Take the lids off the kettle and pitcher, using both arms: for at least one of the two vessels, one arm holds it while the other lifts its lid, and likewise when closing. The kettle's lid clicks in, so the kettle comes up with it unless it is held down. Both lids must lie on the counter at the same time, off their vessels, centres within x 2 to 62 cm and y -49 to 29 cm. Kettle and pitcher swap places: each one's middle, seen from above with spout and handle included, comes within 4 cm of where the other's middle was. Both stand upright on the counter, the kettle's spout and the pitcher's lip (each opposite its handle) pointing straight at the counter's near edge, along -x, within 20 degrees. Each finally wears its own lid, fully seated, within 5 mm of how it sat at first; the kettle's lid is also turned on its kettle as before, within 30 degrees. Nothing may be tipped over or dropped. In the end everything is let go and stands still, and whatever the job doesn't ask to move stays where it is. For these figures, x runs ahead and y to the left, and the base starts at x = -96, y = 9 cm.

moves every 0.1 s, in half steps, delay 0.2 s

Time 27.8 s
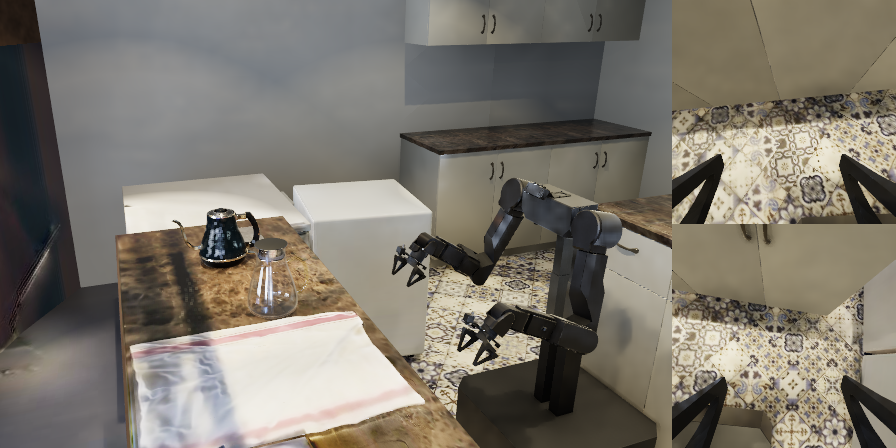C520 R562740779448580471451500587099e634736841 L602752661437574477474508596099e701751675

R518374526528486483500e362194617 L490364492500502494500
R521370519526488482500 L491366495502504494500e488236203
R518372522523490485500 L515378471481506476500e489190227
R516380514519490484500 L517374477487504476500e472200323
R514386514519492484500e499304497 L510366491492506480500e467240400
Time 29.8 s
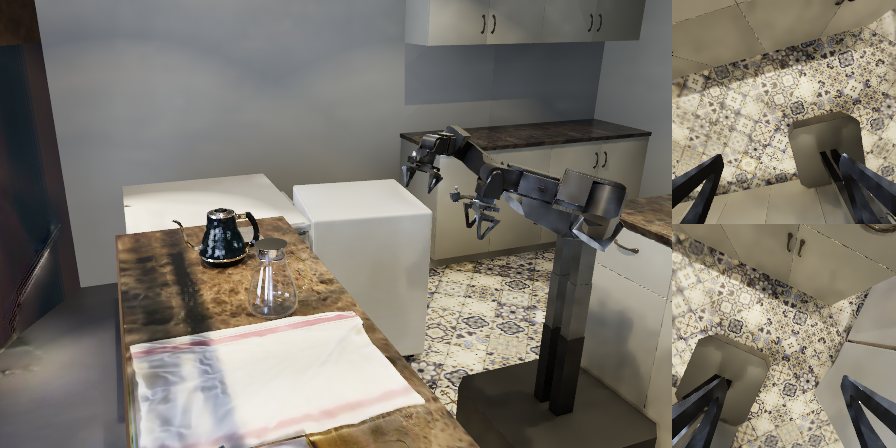C520 R574659787467590470428497570099e629626869 L601653666479598496490502600099e687614652

R512472507480494518500 L494410487498496495500
R510470508480496520500e525522535 L494442483494494498500
R511480506489496513500 L494472483494494500500
R511490506 L498494493
R505502504 L500494496503498497500
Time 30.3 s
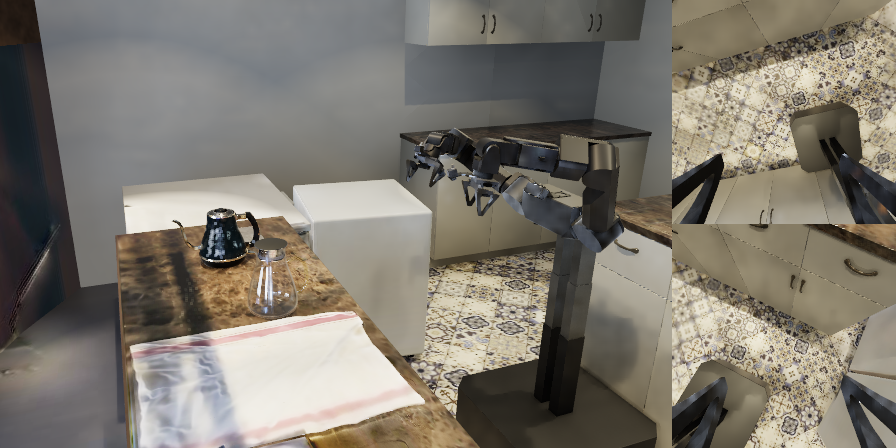C520 R577653788456577454425497567099e633631877 L600639666484599495490504599099e687598670

L500490496
R503500503 L500486496e495476492
R502492505 L498478493e496474492
R502488505 L498474493e498472493
R500490504 L498472493e501476496
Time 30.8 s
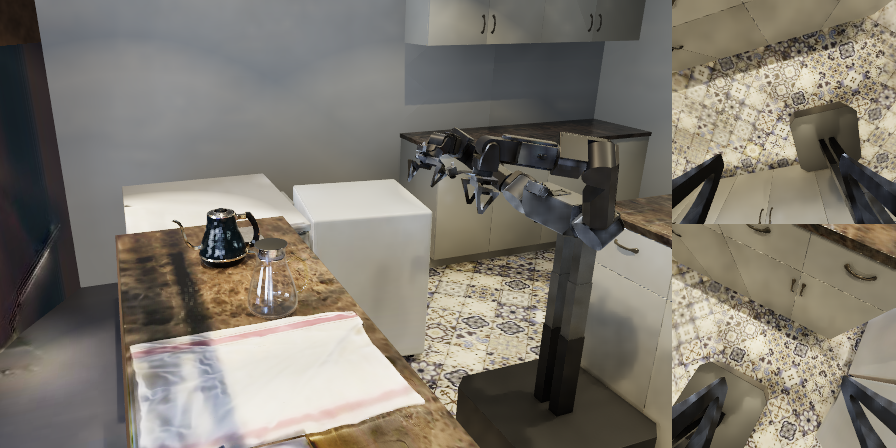C520 R577654788457578454425497566099e634631878 L600637666485599495489503599099e687596670

R504518506492498505500 L500484496e496478494
R505516504493498506500 L500490496503500497500
R510514508 L499494497
R503494497 L499494497501502496500
R501486496 L499492497e495480492
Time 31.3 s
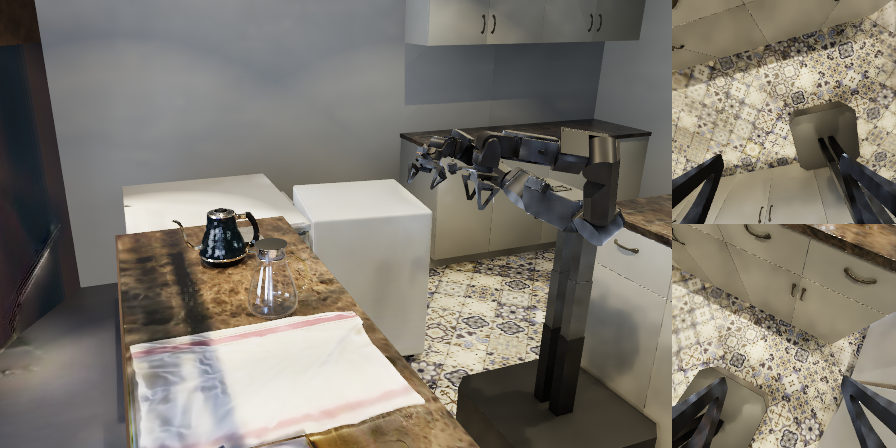C520 R577657789455575451425498566099e635631881 L600635665485599496489503599099e687592669

R503486497 L501490498e493478489
R503480497 L500484500e498476489
R501476498 L502480501e499474491
R500476500 L500476504e498474493
R500468500 L501468503e500470504
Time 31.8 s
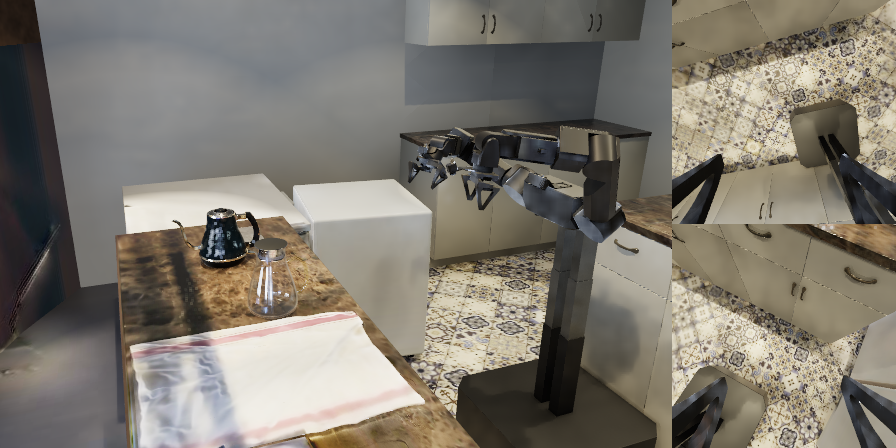C520 R577655788455575452424497565099e634630881 L600634664487599496489503599099e686590668

R500498500491498507500e498514516 L499480504501500498500e495474502
R501502498491498507500e496514518 L499486502501500496500e493474497
R511506504 L499484502e493472497
R508474496e500476504 L497484501e493474495
R504464495e499472502 L499484504e493474495
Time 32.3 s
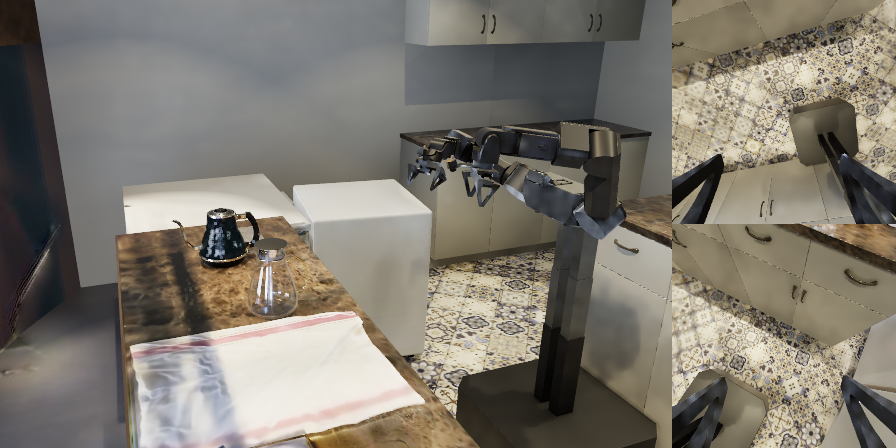C520 R577659789455574450425499566099e634631883 L600631665487599496490502599099e686587668

R501466496e497472501 L500482504e494474493
R501470496e497474501 L501482503e496474492
R501456496e500474500 L499468502e499472504
R504482500488496510500e513500518 L499476504501502496500e494472504
R503490499488498510500 L497482501
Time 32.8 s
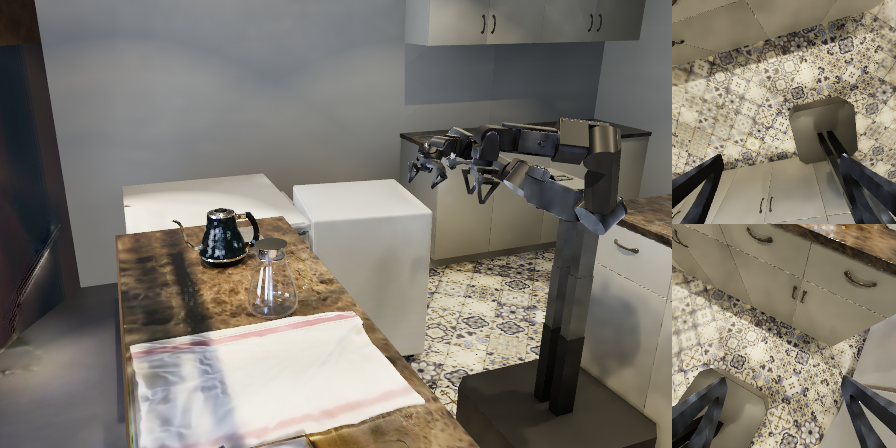C520 R578655789454573449424498565099e634629883 L600629665489599496490503599099e685584668

R510506508 L499488502
R506488496 L499492502502500494500
R505484493e499476502 L499490502e491476495
R508480496e499470502 L497484501e492472493
R502466501e501468503 L497472503e496466494
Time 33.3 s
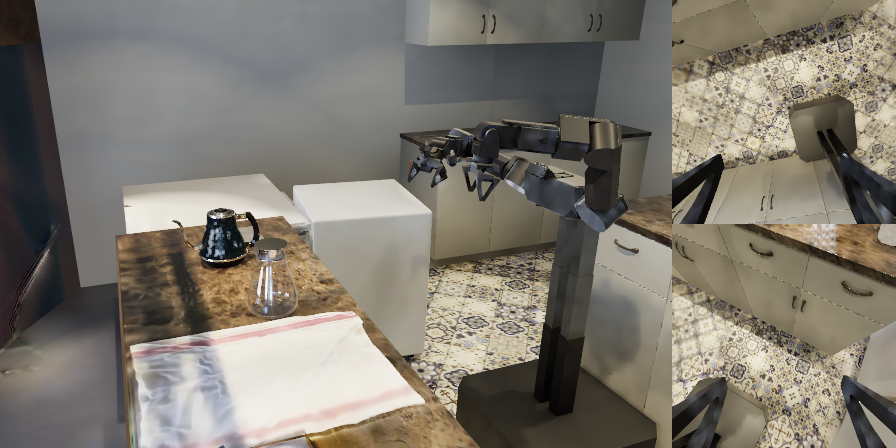C520 R578656789452569445424498564099e635629885 L600629665491600497490502599099e685582667

R500458500e503468503 L499468504e498464495
R502460501e503466503 L500468504e500466494
R502450501e503468503 L500460504e502462505
R504480501489498511500e516490514 L500474506501504496500e496466505
R502486501488498510500e516490514 L499478504e495468502
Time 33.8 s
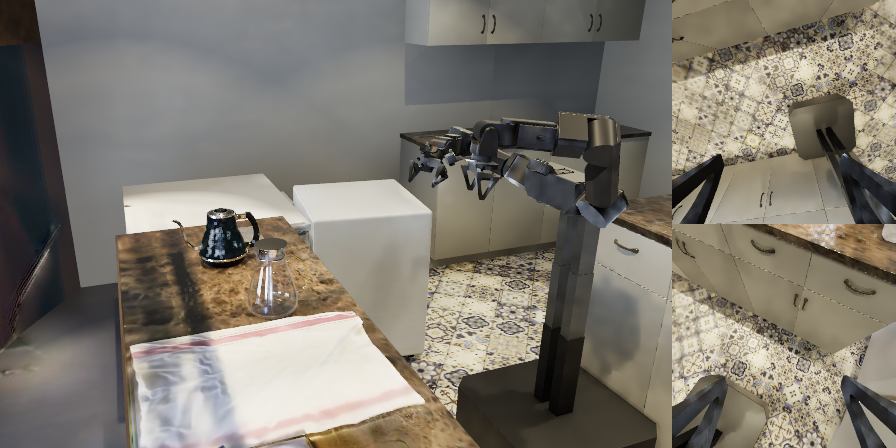C520 R578654789453569446424498564099e635627885 L600626665491600497489502599099e684579667

R512498509e513486511 L500480500e494472498
R504476500e501474503 L500482500e495472496
R504472495e498472499 L499482502e494474493
R503472497e499472502 L499484504e494474493
R503466497e501472503 L499482504e494474493
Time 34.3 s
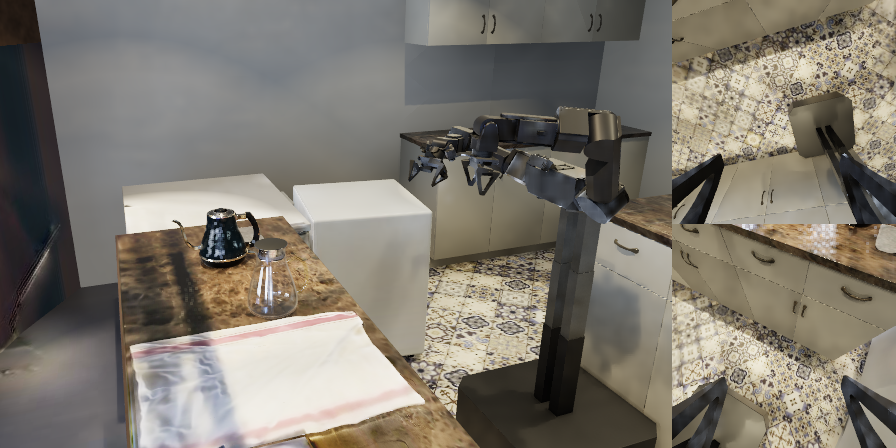C520 R578654789451565443424499565099e636626887 L600623665492600497490502599099e684575667

R503454499e502474501 L500468504e500470504
R504454500493496508500e510480508 L500482504501502496500e495474502
R503460499493498508500 L499480502
R500482506 L500482500
R503498503 L499474502e498470499
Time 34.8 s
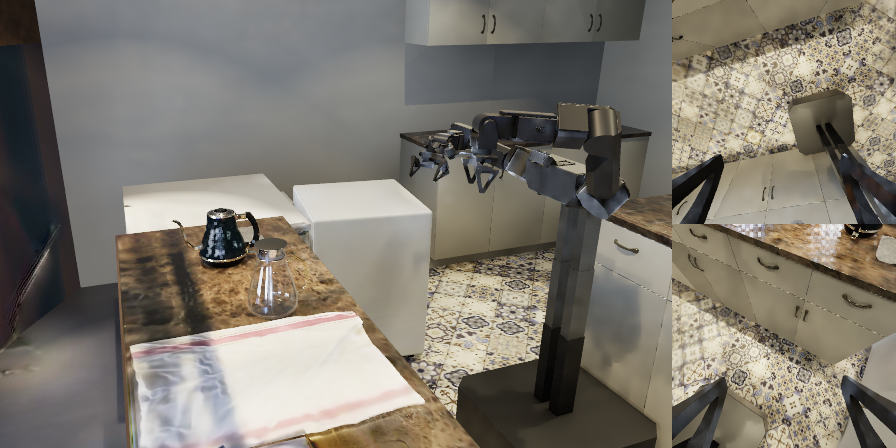C520 R578647789449561440423498563099e636623887 L600622665493600498491502600099e683572667

R504490500 L499472502e498468499
R502486501 L499470502e499472502
R507472503488496510500 L499488504501500496500e492478499
R505472504488496510500 L499488502
R505488510 L499488502
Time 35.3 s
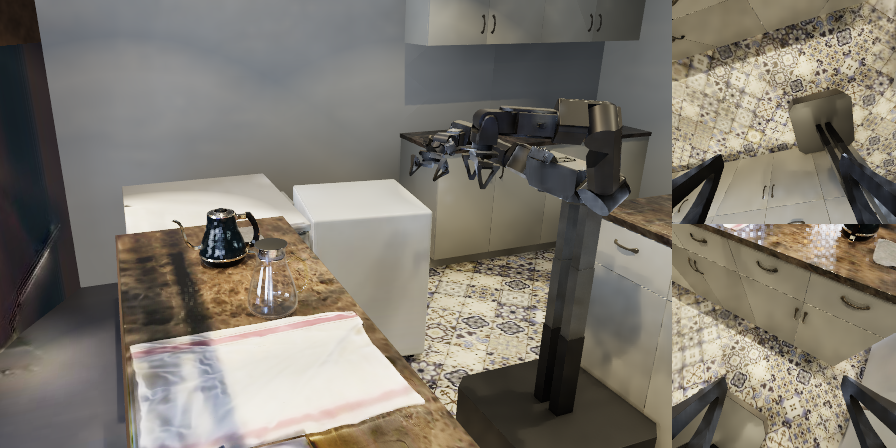C520 R578646789448557436422498562099e638620888 L600618665494600498490502599099e683569667

R503492499 L499482504
R503492497 L499482504
R505494498 L499480502
R508478501486496510500 L500496504501502496500
R507480503486496508500 L500496504
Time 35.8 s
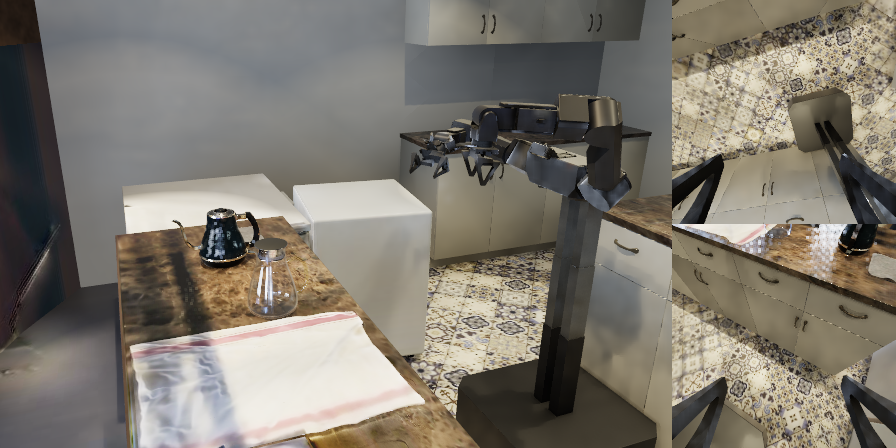C520 R579645789447554434421498562099e640619890 L600616665494600498490501599099e682566666

R500494511 L500496504
L500488504
R499496497 L499482504
L499476504e497476501
R506476500488496510500 L500488504501500496500e494478498
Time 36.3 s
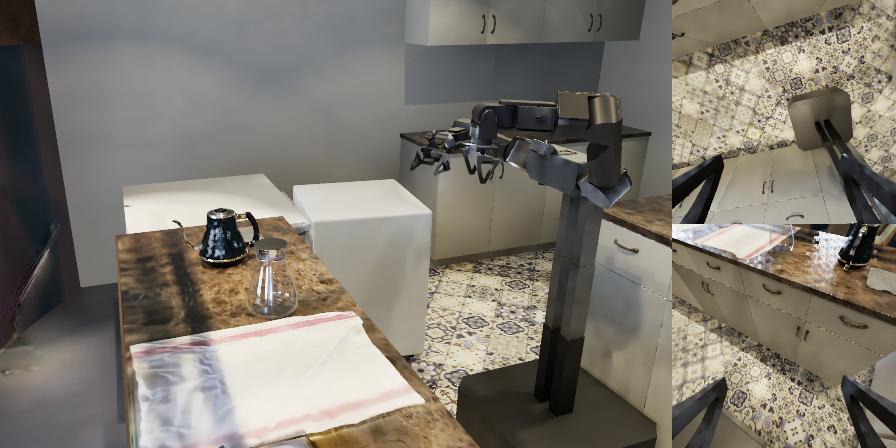C520 R579645790447550432421499561099e642619891 L600615665495600498490501600099e682564666

R506474502488496510500 L500486504
R503488510 L500484504
R502494501 L500478504
R506478500486498508500 L500490504
R506478500486496508500 L500490504
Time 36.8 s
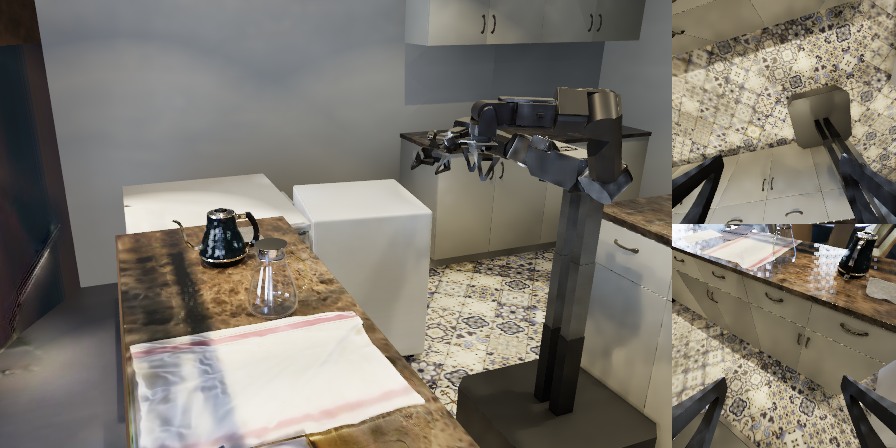C520 R580642790446544429420499560099e644617892 L600612665497600499490501599099e681561666

R502494507 L500490504
R497498503 L500484504
R500486504488498508500e511484506 L500494504501502496500e491482496
R502486505490498505500 L500488504e493476497
R498486512e509474505 L499482504e493472497
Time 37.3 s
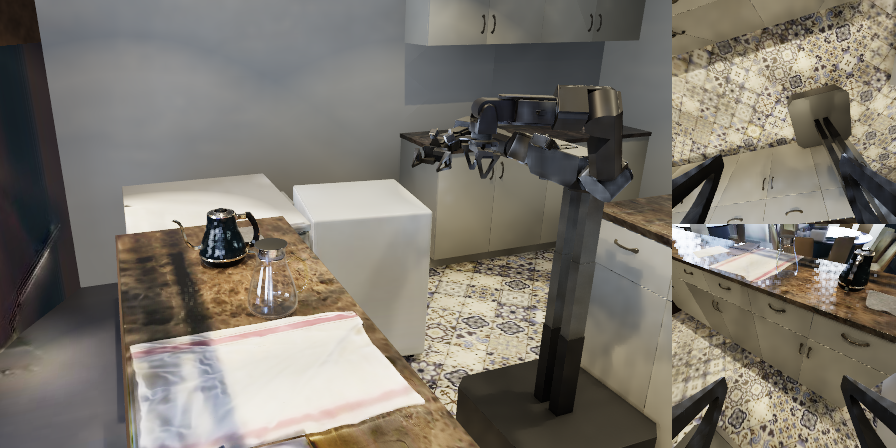C520 R581640789446533423418499557099e646616893 L600612665498600499490501600099e681559666

R497488503e500474500 L499466504e501470503
R500474504486498508500e511478504 L499482502501500498500e494476498
R500474504486498508500 L499482502
R496488511 L499482502
R493494506e500478500 L499474502
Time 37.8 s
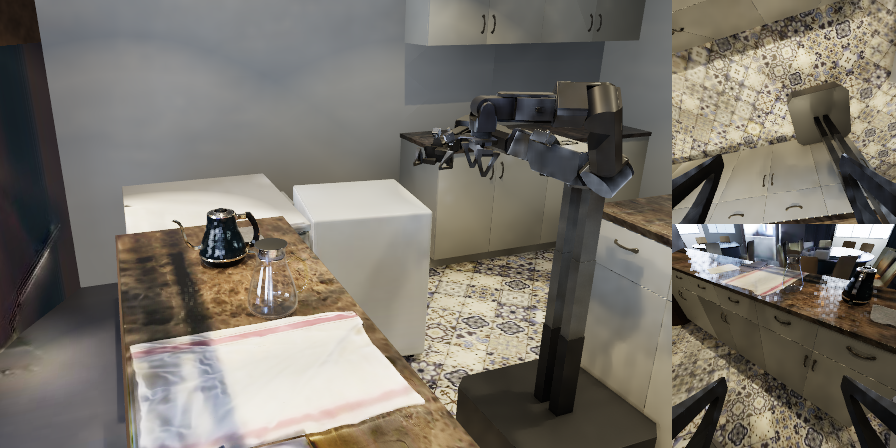C520 R583637790446526420417500555099e647614894 L600610665499600499490501600099e680556666

R496498505e498482499 L499476502e502480501
R496492505 L499480502
R494486504 L499486502
R494490504 L499492502
R494494504 L499494502
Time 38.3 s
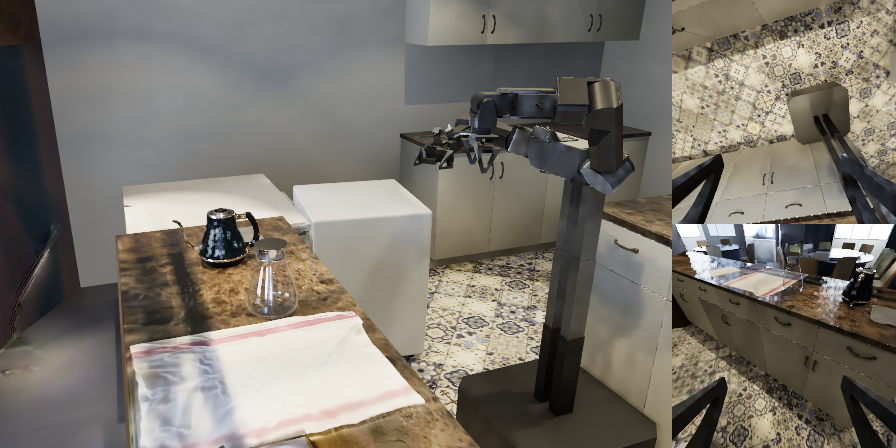C520 R583637790447527420417501556099e647612894 L600607665499600499490501600099e680554666

R494494504 L499494502
R494494504 L499494502
R494494504 L499494502
R494494504 L499494502
R494496504 L500496500
R497496503
hold
L500496500
hold
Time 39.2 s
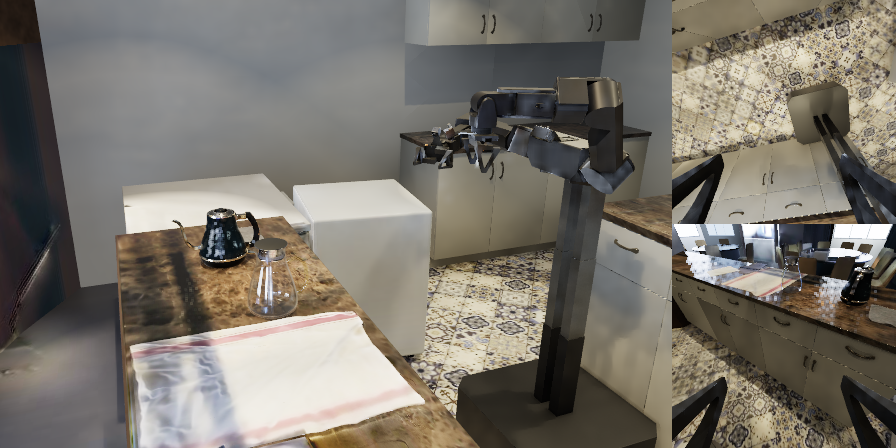C520 R582637790446526420417500556099e646612894 L600607665499600499490501600099e679554665

hold
B505499500
B510498500
B515497500
B519496500
B520495500
B521494500
B520494500
B520494500
B520494500
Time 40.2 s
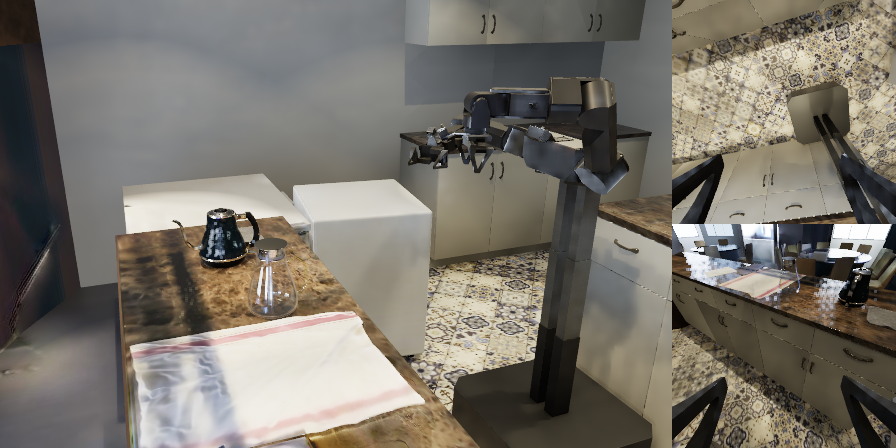C520 R576637789446526420417500556099e642612893 L594607664499600499490501600099e674554665

B520494500
B521495499
B521495499
B521495500
B521495500
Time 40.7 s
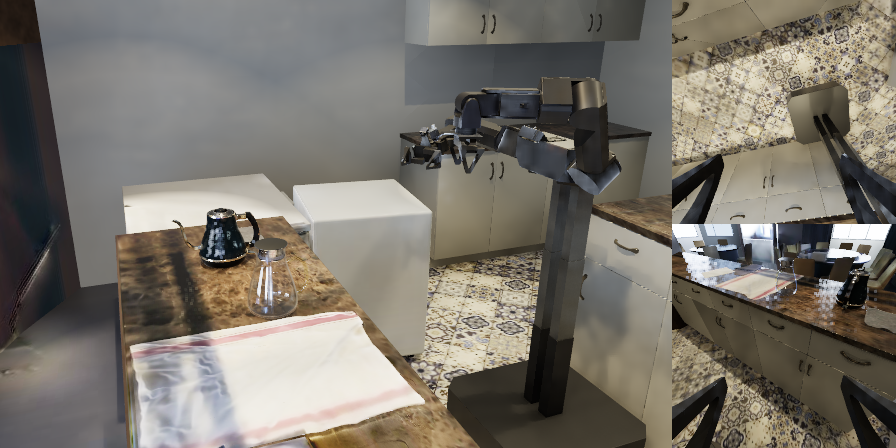C520 R569637788446526420417500556099e635612892 L587607663499600499490501600099e667554664

B520494500
B520494500
B520494499
B520494499
B520494500
